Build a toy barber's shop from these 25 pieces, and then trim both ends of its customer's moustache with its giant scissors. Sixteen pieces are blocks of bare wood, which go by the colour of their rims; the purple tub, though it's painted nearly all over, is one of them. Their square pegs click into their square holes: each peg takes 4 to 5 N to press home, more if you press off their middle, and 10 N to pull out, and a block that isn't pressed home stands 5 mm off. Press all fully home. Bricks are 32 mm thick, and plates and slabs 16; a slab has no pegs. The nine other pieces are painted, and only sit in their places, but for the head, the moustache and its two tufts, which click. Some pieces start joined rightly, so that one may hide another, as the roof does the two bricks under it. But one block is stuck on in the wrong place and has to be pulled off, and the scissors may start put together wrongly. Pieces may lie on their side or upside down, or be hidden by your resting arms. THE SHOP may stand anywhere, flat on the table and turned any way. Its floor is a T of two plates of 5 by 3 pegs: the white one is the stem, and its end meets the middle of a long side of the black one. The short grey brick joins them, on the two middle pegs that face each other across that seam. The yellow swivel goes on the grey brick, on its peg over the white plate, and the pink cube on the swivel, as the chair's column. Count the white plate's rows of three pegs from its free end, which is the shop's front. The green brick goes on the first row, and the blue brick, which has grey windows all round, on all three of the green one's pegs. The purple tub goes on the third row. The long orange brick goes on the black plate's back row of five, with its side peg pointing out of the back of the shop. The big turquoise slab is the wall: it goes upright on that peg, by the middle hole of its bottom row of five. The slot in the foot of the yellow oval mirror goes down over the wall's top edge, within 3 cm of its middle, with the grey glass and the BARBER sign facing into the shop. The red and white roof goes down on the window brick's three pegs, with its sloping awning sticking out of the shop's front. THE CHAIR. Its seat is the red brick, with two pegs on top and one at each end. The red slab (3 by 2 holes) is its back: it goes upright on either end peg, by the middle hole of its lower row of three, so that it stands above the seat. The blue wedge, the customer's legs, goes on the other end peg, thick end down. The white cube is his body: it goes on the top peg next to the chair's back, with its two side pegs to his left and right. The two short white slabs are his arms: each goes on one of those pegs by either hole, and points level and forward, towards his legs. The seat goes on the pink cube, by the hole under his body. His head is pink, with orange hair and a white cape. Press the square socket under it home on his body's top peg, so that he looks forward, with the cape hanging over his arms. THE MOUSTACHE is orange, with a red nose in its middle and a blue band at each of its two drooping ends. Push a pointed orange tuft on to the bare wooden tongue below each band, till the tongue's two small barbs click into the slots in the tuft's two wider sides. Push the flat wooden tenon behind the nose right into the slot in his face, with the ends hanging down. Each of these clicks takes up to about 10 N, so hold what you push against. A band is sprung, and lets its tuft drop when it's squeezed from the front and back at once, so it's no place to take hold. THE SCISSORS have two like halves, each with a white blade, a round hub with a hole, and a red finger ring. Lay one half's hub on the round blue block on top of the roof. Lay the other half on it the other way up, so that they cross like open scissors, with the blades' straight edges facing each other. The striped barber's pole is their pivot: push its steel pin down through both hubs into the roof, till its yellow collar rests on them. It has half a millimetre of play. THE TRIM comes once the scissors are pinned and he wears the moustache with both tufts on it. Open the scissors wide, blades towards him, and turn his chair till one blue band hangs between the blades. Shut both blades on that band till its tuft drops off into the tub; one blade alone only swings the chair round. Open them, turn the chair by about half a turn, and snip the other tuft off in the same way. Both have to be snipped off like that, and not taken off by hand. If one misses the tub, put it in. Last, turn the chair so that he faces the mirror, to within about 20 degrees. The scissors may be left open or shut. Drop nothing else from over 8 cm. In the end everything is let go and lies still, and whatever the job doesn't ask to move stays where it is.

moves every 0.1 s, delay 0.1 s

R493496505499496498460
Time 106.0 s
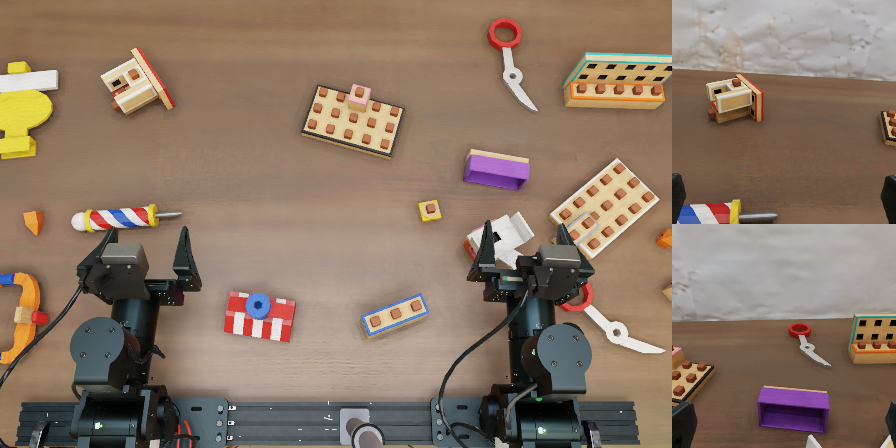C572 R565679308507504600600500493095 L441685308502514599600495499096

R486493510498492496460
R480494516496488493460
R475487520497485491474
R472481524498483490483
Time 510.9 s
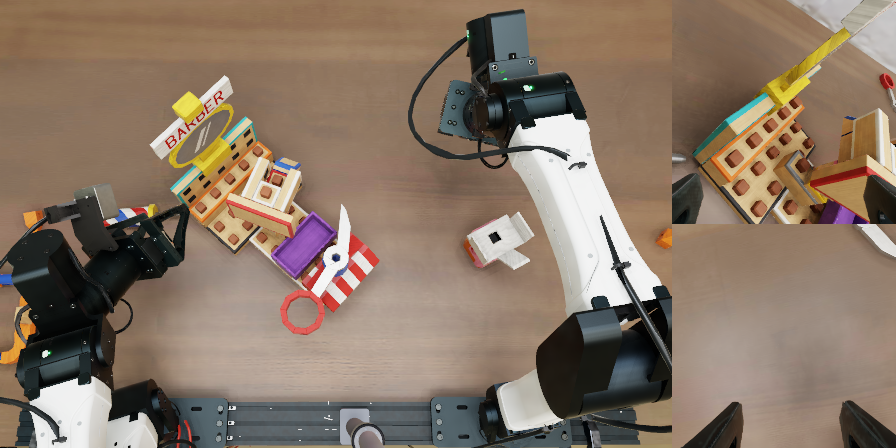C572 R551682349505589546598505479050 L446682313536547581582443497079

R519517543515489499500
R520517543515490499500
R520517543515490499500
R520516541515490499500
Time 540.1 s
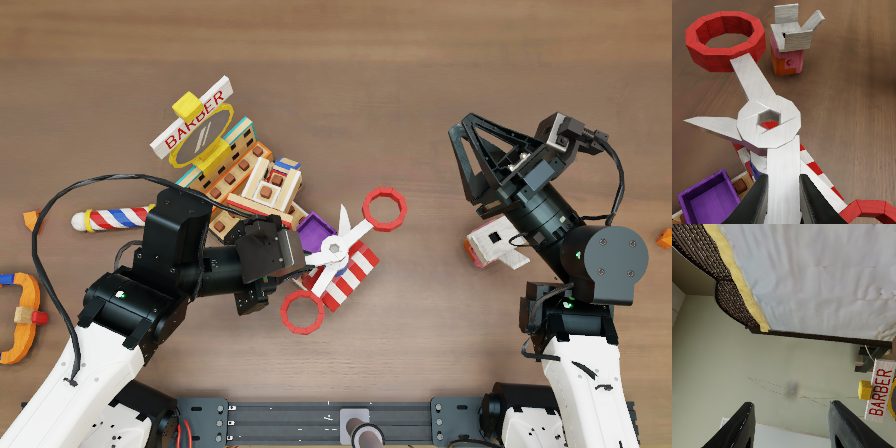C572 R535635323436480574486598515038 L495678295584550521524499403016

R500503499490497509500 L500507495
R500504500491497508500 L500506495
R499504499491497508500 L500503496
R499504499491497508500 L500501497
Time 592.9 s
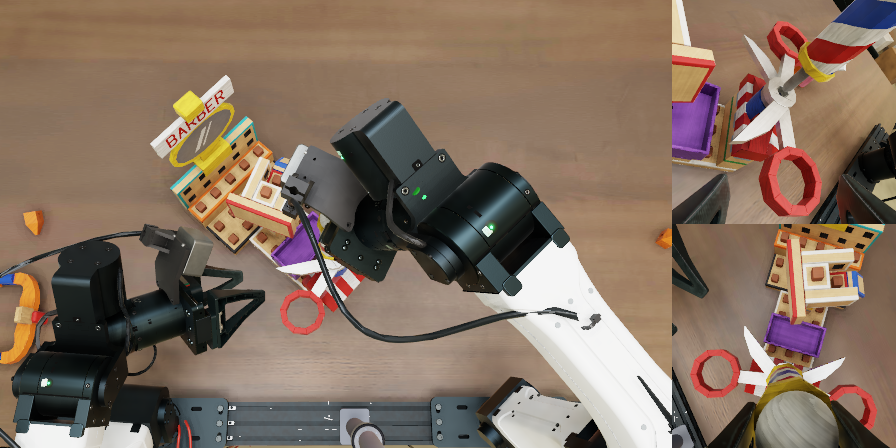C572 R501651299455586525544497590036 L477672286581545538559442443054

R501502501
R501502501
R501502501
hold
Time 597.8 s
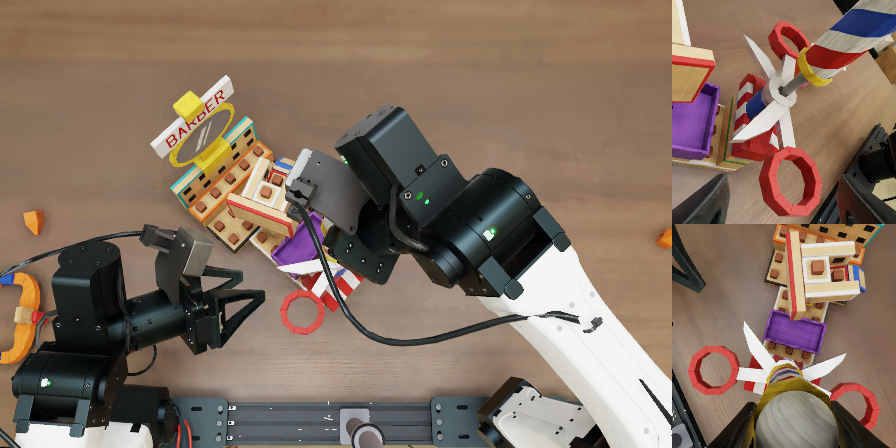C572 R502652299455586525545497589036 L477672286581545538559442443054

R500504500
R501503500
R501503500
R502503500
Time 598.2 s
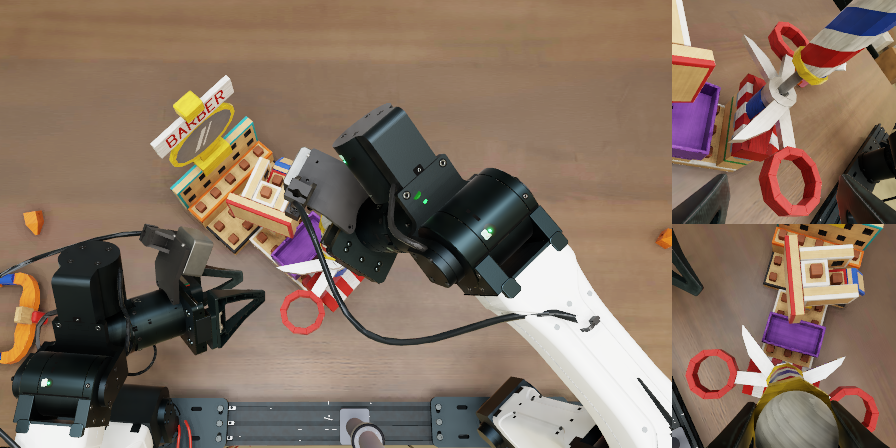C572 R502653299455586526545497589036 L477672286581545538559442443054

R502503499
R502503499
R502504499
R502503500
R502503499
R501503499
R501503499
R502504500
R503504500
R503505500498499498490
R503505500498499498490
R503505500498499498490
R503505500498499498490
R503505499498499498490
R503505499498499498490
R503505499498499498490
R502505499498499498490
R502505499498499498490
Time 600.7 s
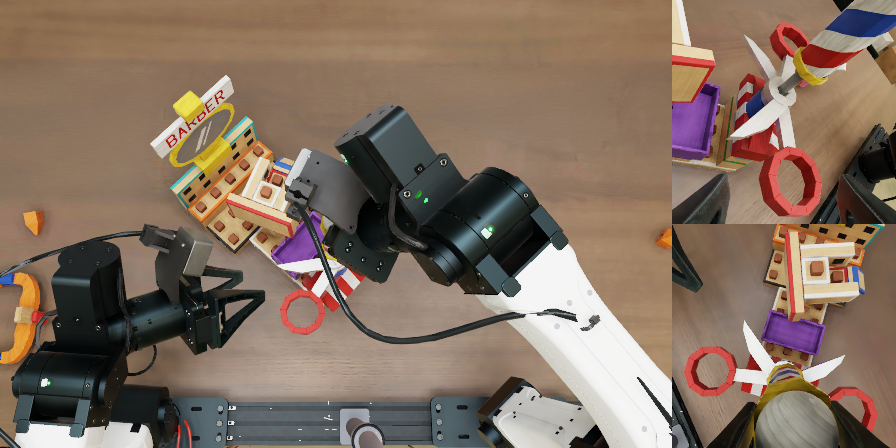C572 R502653299455586525544497590036 L477672286581545538559442443054

R501504500
R501504500
R501503500
R501503499
R501503499
R501503500
R501504500
R501504500
R500503500
R500505500
R500506500498500498490
R499507500497500498490
R499508501497500497490
R500509500497500498490
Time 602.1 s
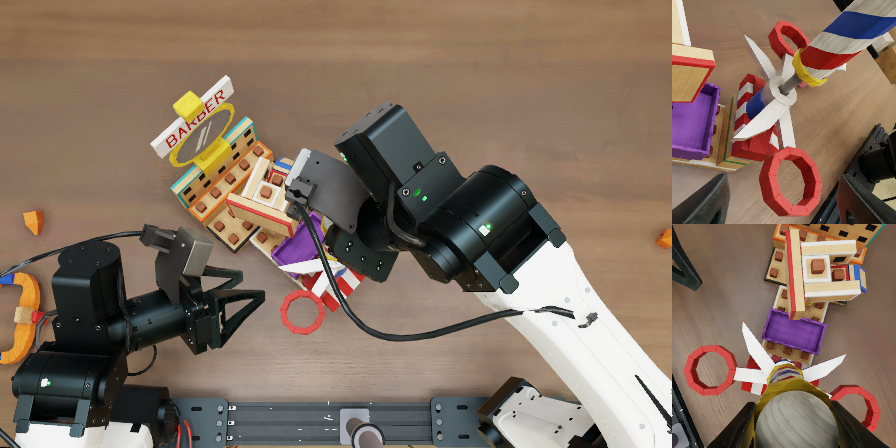C572 R502653299456586525544497590036 L477672286581545538559442443054

R500508500
R501508499
R501509499
R500507499
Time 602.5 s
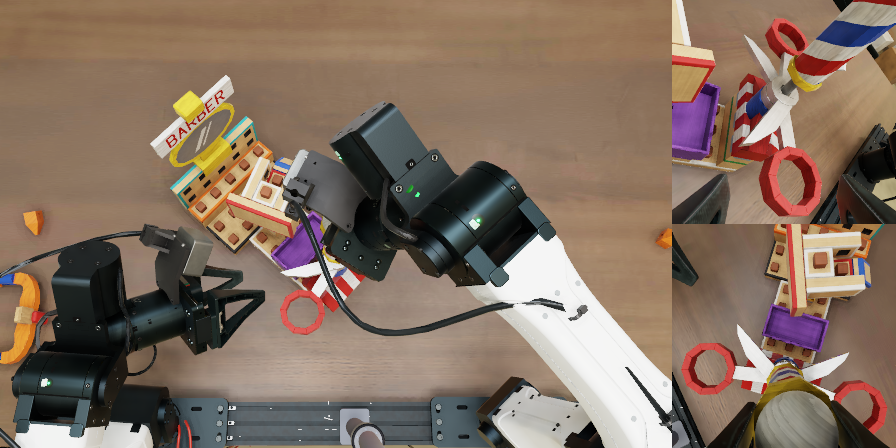C572 R502656299457587523544498590036 L477672286581545538559442443054

R501504499
R501501498
R501500498
R501500498
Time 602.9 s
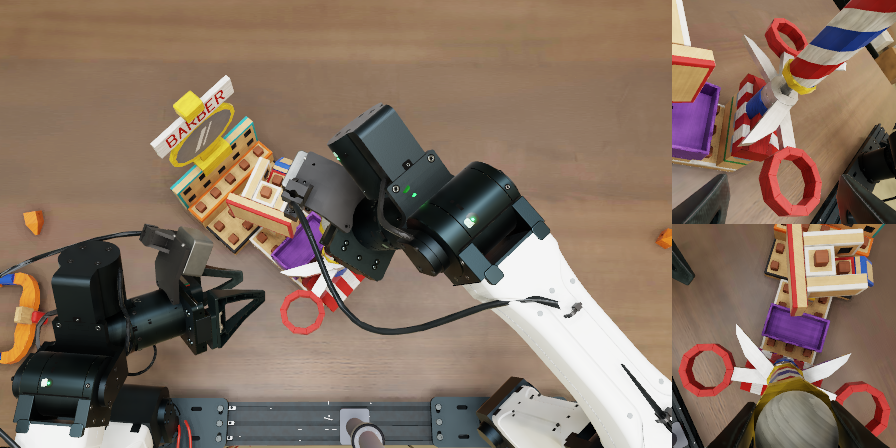C572 R502657300457588522544498590036 L477672286581545538559442443054

R501500498
R501500498
R501500498
R501500498
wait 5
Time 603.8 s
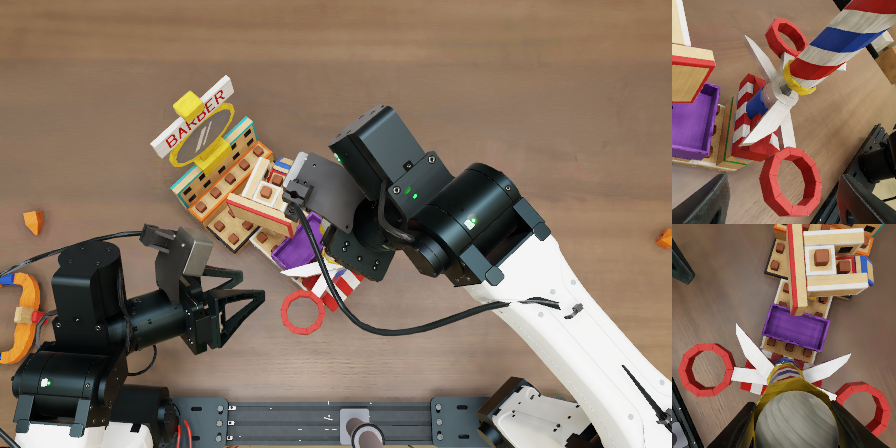C572 R502657299457588523544498590036 L477672286581545538559442443054

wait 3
R501501499
R501502498501500500490
R501502498
R501502498502500501490
R500504501
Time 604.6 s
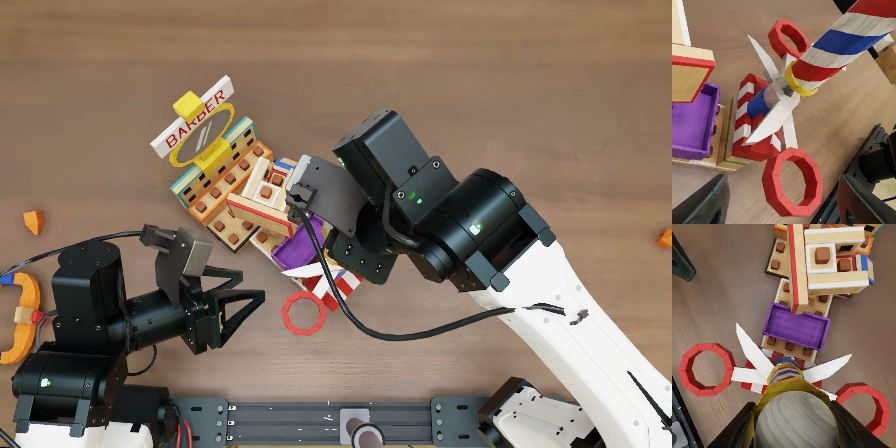C572 R503657299457587523544498590036 L477672286581545538559442443054

R500506502
R499507502
R499508502
R500507501
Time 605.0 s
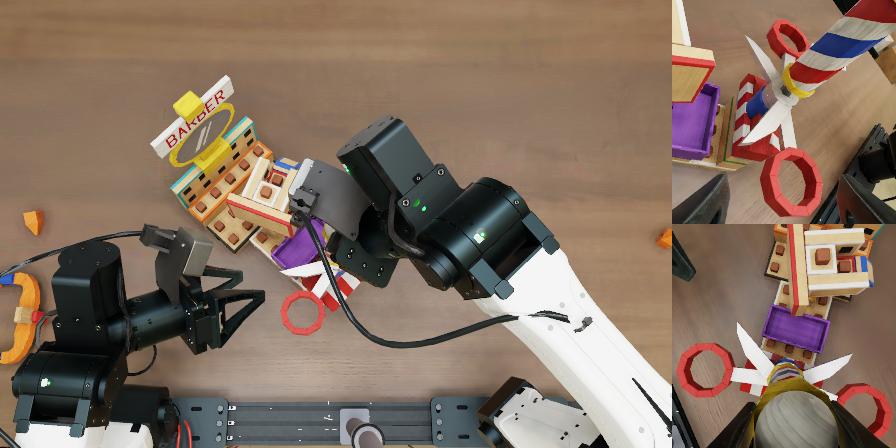C572 R503658299455586524544497590036 L477672286581545538559442443054

R500506502
R500505502
R500505501
R500505501
R500505501
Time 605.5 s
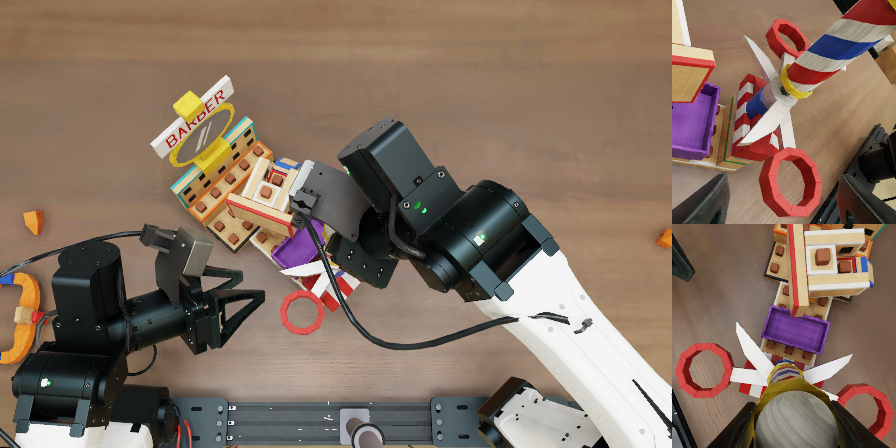C572 R503659299455586525544497590036 L477672286581545538559442443054

R500504502
R500504502
R500504502
R500504501
R500504501
R500504502
R501504502
R501504502
R500504502
R500504501
R500503501
R500503501
R500503501
R501503502
R501505502
R500507502
R500509501
R500509501
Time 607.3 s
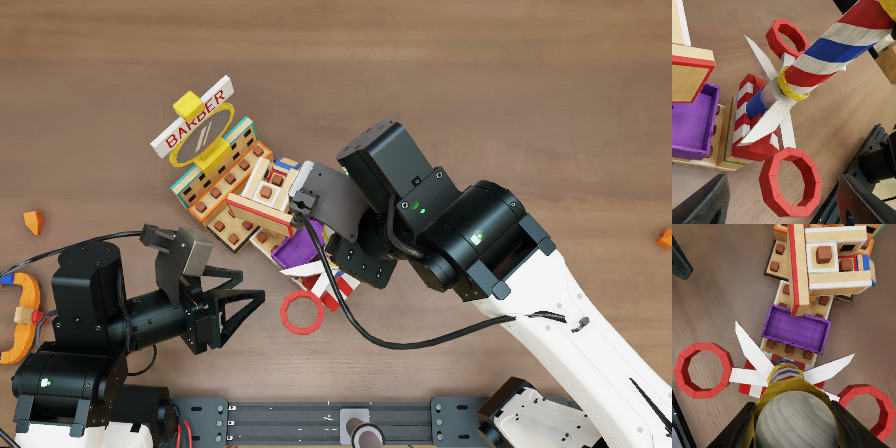C572 R503659299455586524544497590036 L477672286581545538559442443054

R501508501
R501506501
R501506501
R501506501
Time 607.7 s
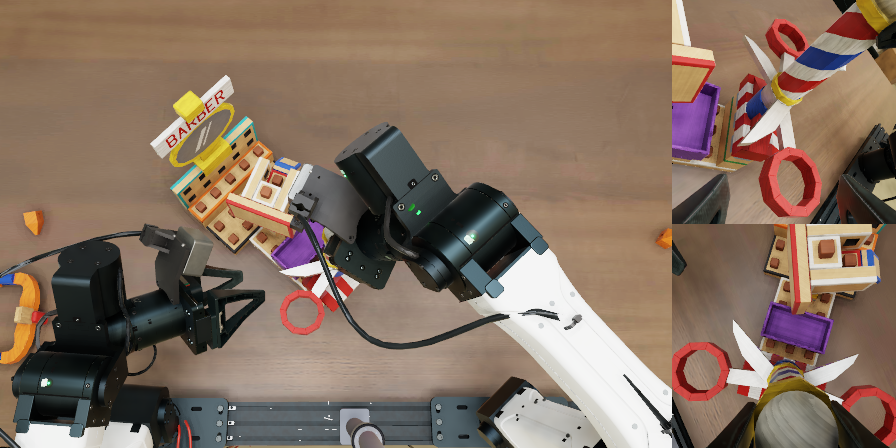C572 R503662299456586524544497590036 L477672286581545538559442443054

R501506501
R501506501
R501506502
R501506502
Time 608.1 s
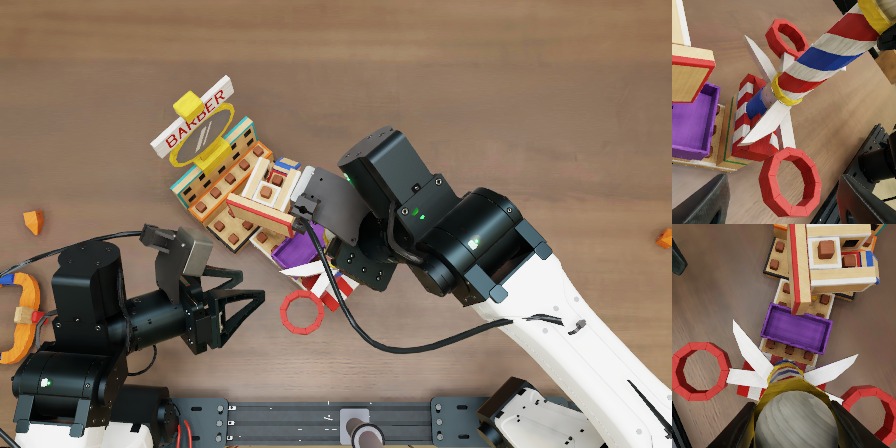C572 R503662299455586525544497590036 L477672286581545538559442443054

R500506502
R500506501
R500506502
R500506502
R500506502
R500506502
R500506502
R500506502
R500506502
R500504501499500499536
R500502500499500499536
R500501500499500499526
R499500501
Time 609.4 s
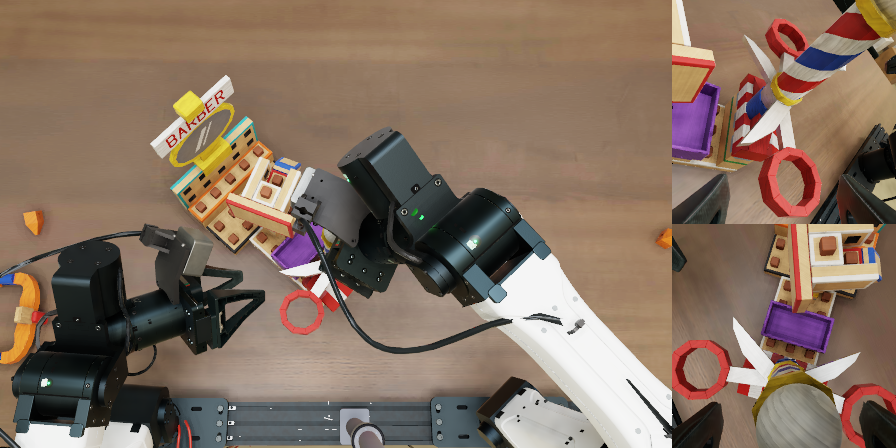C572 R503663298455586524544497590069 L477672286581545538559442443054

hold
R498499502
R500497499
R503494498499500499500
R504490498
R504485498
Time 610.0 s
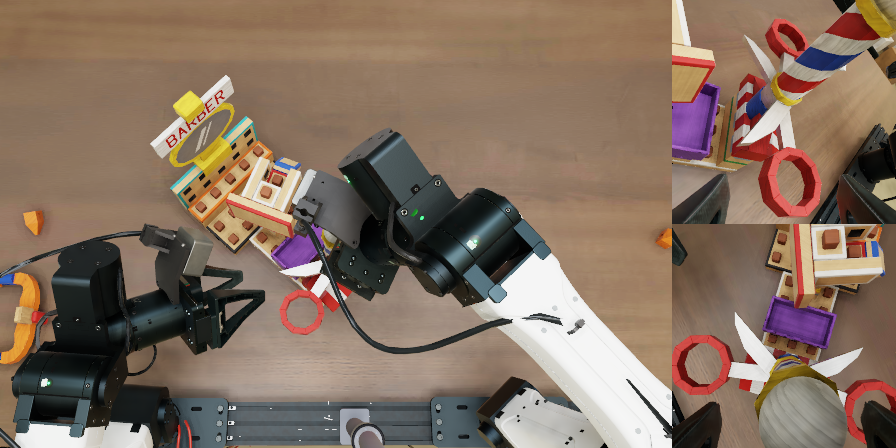C572 R504663298456587523544498590071 L477672286581545538559442443054

R504480499502499501500
R505478499
R507478499
R507476497
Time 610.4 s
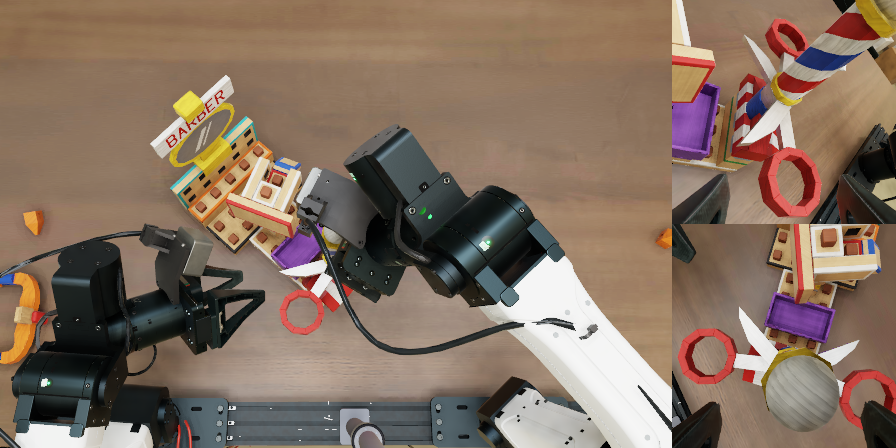C572 R505659297457587523544498590071 L477672286581545538559442443054

R507478496
R507481495
R505486497
R502490498
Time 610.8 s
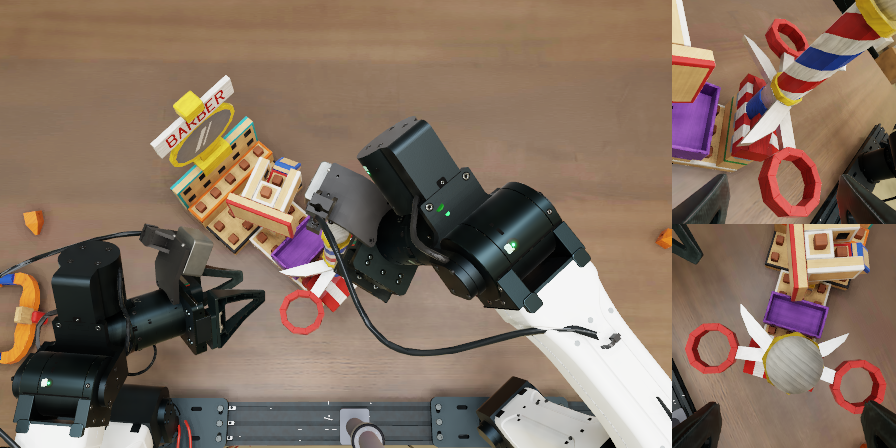C572 R508654296457587524544497590071 L477672286581545538559442443054

R500492499
R499493500
R498493500
R498493501502499502500
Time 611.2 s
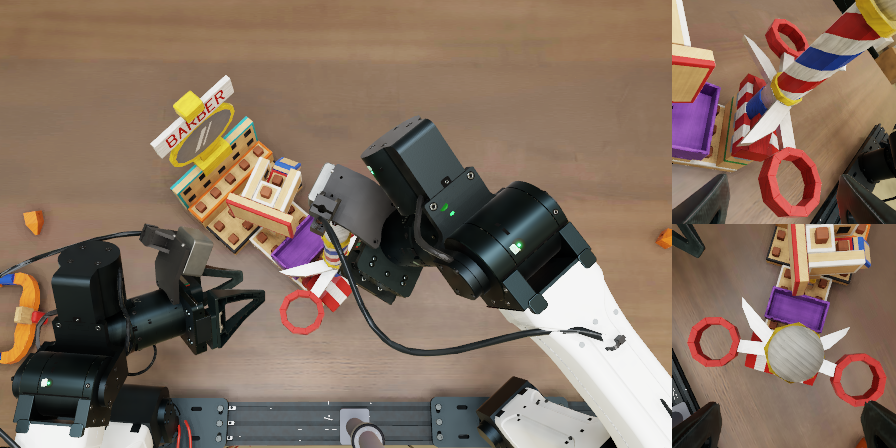C572 R508654295458588523544498590071 L477672286581545538559442443054

R498492501502499502500
R498493501502499502500
R498493501502499502500
R498493501502499502500
R498493501502499502500
R498492501502499502500
R498493501502499502500
R498493501501499502500
R498494501
R498494501
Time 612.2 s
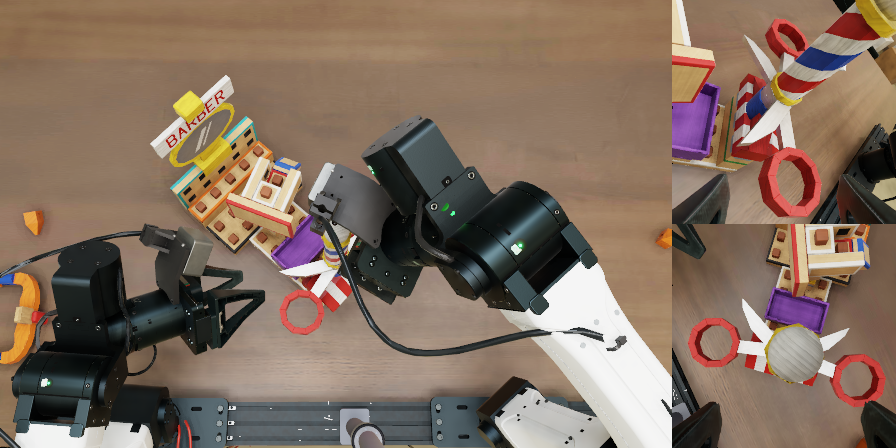C572 R508653295457587523544498590071 L477672286581545538559442443054

R499495501
R499496501
R499497501
hold
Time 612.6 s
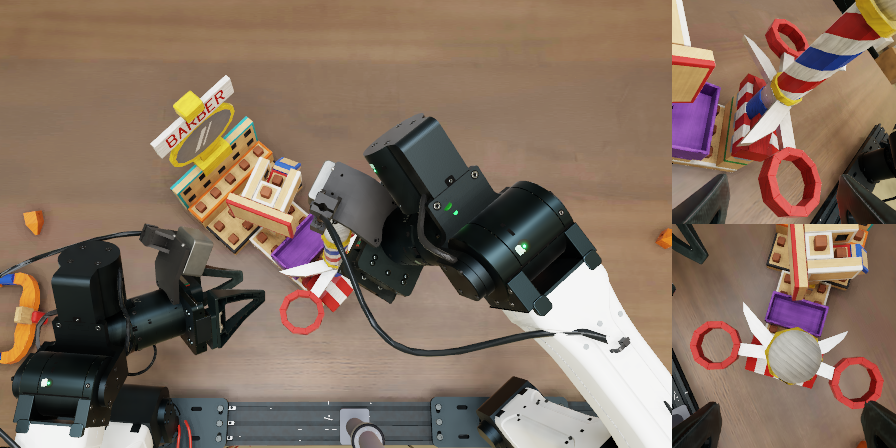C572 R508652295456587524544498590071 L477672286581545538559442443054

hold
hold
hold
hold
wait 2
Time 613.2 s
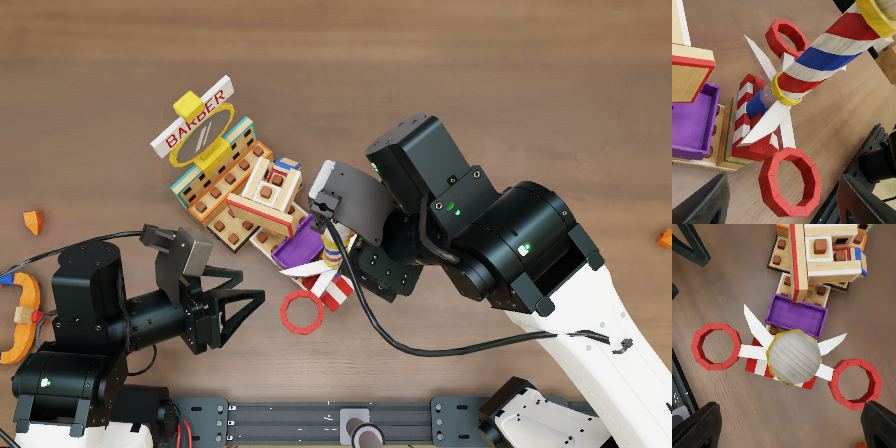C572 R508652295455586524544497590071 L477672286581545538559442443054

hold
R501506500499500498500 L500500500500500500505
R502510499498501497500 L500500500500500500505
R502510499498501497500
